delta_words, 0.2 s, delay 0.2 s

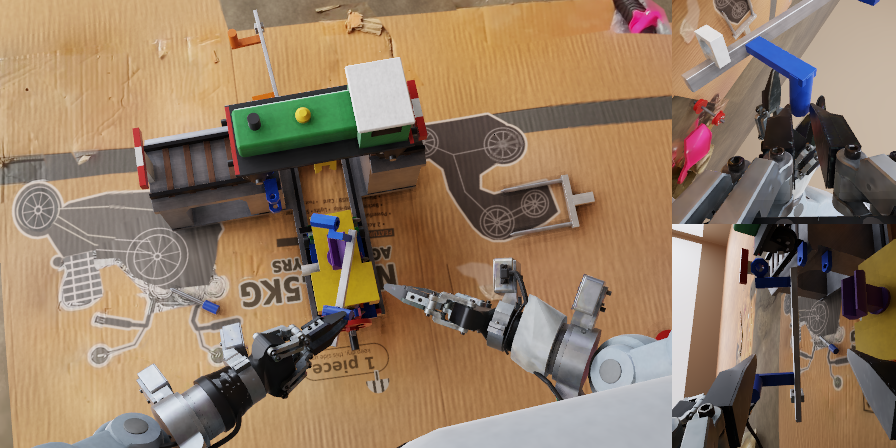R 81 975 188, -86 33 39, 41 90 15, 60. L 4 961 146, 79 26 56, -14 -81 57, 13. Camera 1206, 0 96 27, 100 0 0

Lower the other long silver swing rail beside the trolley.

R right 0 tipaway 0 close 1 L right 14 up 5 away 1 tipright 2 close 13
